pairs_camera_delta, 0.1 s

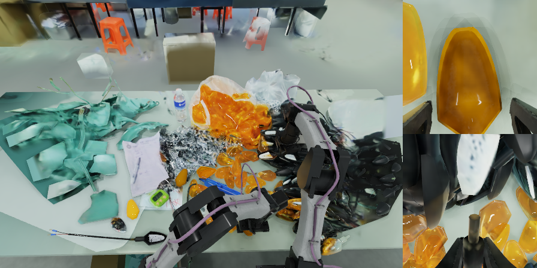R 360 84 858, 2 67 74, 18 72 -66, 14. L 183 365 750, -1 67 75, 100 -2 4, 63. Camera 827, 0 -67 -74

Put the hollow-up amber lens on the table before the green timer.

R: position x=+0 y=+0 z=+0 rotation rx=+0.1 ry=+0.0 rz=+0.0 grip=-7 | L: position x=-2 y=+6 z=+1 rotation rx=-0.3 ry=-0.7 rz=-0.8
